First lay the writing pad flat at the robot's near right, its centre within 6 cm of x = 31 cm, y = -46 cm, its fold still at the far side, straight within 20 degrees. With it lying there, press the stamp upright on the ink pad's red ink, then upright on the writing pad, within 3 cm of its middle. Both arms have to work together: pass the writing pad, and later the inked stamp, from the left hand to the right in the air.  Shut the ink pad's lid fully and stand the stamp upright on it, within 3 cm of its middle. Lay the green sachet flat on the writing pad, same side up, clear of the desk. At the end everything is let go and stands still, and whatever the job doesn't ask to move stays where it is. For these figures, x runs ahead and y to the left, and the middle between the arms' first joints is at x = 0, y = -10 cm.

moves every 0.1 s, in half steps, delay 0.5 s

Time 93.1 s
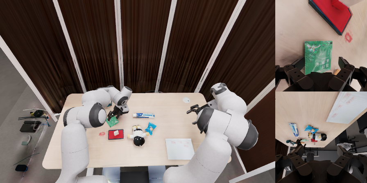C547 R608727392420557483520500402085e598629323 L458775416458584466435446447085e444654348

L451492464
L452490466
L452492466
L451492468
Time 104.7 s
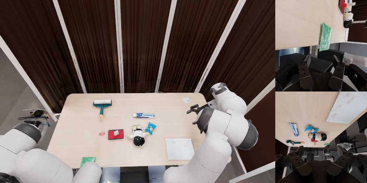C547 R608727393420557484520500402085e598629323 L407774313587546514546411507056e395632297

L489514513
L492512507
L496508500
L498502497
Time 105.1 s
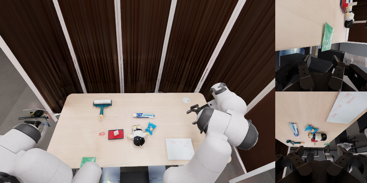C547 R608727393420557484520500402085e598629323 L407775314588546514545411508056e393634298

L500498496
L500494496
L502492499
L503492501
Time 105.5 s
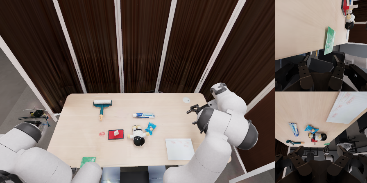C547 R608727393420557484520500402085e598629323 L406777316587546515546411508056e393635299

L503492501
L503492501
L503492501
L503492501
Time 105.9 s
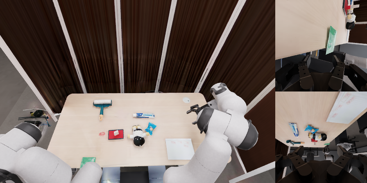C547 R608727393420557484520500402085e598629323 L405778315587546515545411508056e392636300

L503492501
L503494501
L503496501
L503498501
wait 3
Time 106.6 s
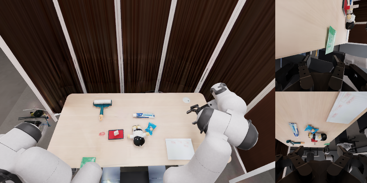C547 R608727393420557484520500402085e598629323 L405778315588546515545411508056e392636300

hold
hold
hold
L511500503
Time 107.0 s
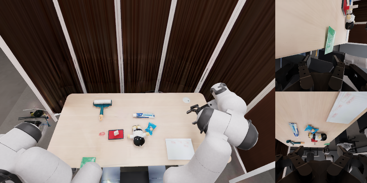C547 R608727393420557484520500402085e598629323 L406777315588546515545411508056e392636300

L522500506
L538500510
L549502513
L549504513
L546504510
L534504506
L524504505
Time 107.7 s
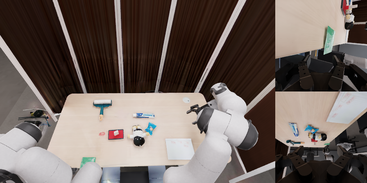C547 R608727393420557484520500402085e598629323 L407777316588545515544411508056e393635300

L518504503
L515504503
L511504503
L508504502
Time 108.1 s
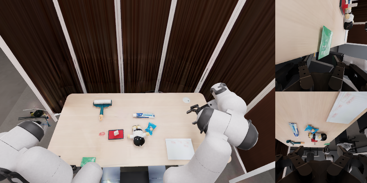C547 R608727393420557484520500402085e598629323 L415777317588545515544411509056e395634301

L504504502502500503460
L499502503502500503460
L499502503502500503460
L498502501502500503460
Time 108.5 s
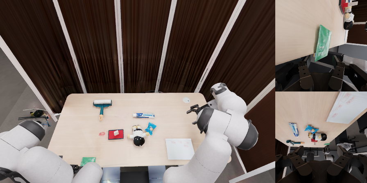C547 R608727393420557484520500402085e598629323 L418776318588545515544411509056e396633301

L498500501502500503473
L498500501502500503484
L498502501500500504491
L495508499499500505493
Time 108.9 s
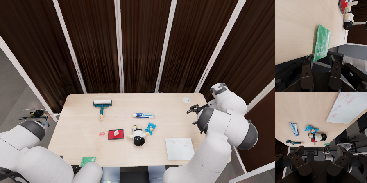C547 R608727393420557484520500402085e598629323 L419776318588545515544411509034e396633301

L494484501499500505494
L493458504499500505494
L500418516
L505388525497500506500
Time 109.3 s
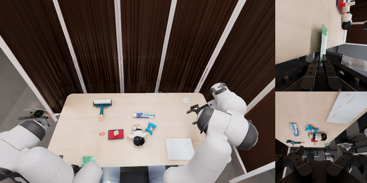C547 R608727393420557484520500402085e598629323 L419774318588544515543410507006e397632300

L525392539494500506500
L545410545493502504500
L561432552493502504497
L552460537494500501497
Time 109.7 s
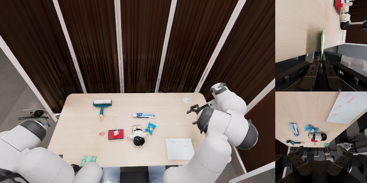C547 R608727393420557484520500402085e598629323 L420770319588544516544410506004e402628298

L553470539493500500497
L553474543495498499497
L559470553495498499497
L545476541
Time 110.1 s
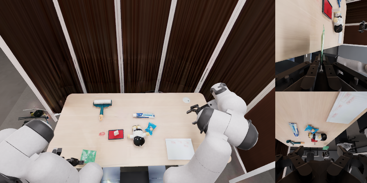C547 R608727393420557484520500402085e598629323 L422757325587546516545411506003e413620294

L549472543494500501497
L551470547494498501497
L559466553494498501497
L547472540494500501497
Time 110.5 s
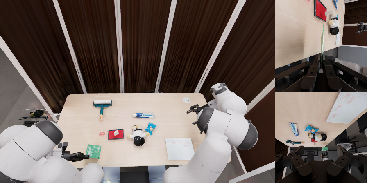C547 R608727393420557484520500402085e598629323 L432751333588545516545411506003e422616292

L553474539494500501497
L558474540494498501497
L569472546494498501497
L553480531495498503497
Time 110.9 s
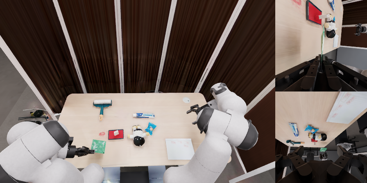C547 R608727393420557484520500402085e598629323 L439748340588545516545411506003e427615292

L558482528493502504497
L563486528494502506497
L574486531494502506497
L558492524494502506497
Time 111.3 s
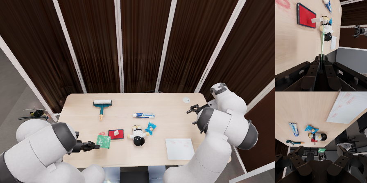C547 R608727393420557484520500402085e598629323 L449744347588544516544410506003e434613291

L564494518494504506497
L567496516494504506497
L580496518494506506497
L563498512494504506497
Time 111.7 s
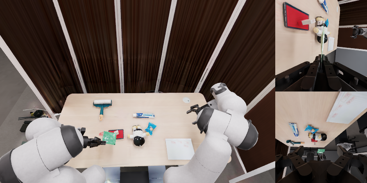C547 R608727393420557484520500402085e598629323 L457741351588544515544410505003e439612289

L568500509494506506497
L571502507496504505497
L581502508496506505497
L563504505494504506497
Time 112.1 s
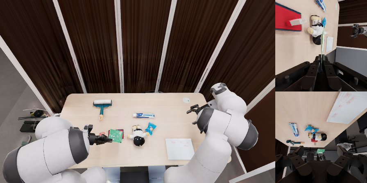C547 R608727393420557484520500402085e598629323 L468739355589545512545411504003e444612288

L568502504494506506497
L572500509494504506497
L585500510496506505497
L566500510496504505497
